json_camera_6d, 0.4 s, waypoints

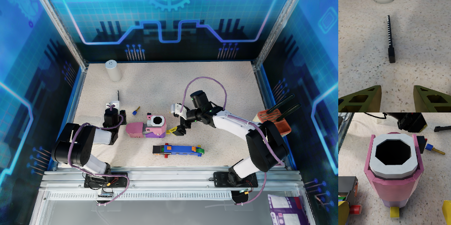R 13 42 910, -85 23 48, 3 -87 48, 91. L -279 -2 1046, -8 -47 88, 100 -7 5, 32. Camera 951, -2 -49 -87
{"right": {"position": [0.013, 0.042, 0.910], "rotation": [-0.533, -0.425, -0.731, 0.033, -0.874, 0.484], "gripper": 0.091}, "left": {"position": [-0.279, -0.002, 1.046], "rotation": [-0.039, -0.879, -0.476, 0.996, -0.071, 0.050], "gripper": 0.032}}

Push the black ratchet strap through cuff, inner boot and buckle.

{"right": {"position": [0.013, 0.042, 0.910], "rotation": [-0.533, -0.426, -0.731, 0.033, -0.874, 0.485], "gripper": 0.093}, "left": {"position": [-0.285, -0.014, 1.042], "rotation": [-0.095, -0.821, -0.563, 0.984, -0.162, 0.071], "gripper": 0.032}}
